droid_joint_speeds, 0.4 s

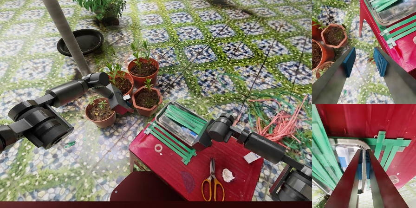R joints 131 -80 25 69 43 -73 -3, 362 -214 49, 9 15 -98, -80 59 2, 6. L joints -142 -101 133 -16 -54 48 55, 543 145 120, 19 -42 -89, -91 -41 0, 35. Torso joints 16. Base. Camera 60 -1 815, 59 0 -81, 0 -100 0

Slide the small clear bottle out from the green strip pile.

[0.19, -0.06, 0.03, -0.47, 0.22, 0.38, -0.34, 0.94, 0.00, 0.00, 0.00, 0.00, 0.00, 0.00, 0.00, 0.52, 0.000, 0.000, 0.000, 0.000]
